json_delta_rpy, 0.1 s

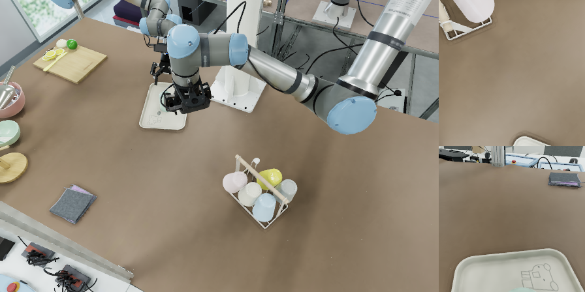R 236 -277 124, 78 18 -60, 23 -97 0, 88. L 472 -1 340, -13 -12 -98, 70 -72 0, 88. Camera 977 342 1028, -50 -23 -83, -41 91 0

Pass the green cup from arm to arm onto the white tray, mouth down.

{"right": {"position": {"x": -0.5, "y": -0.1, "z": 3.9}}}
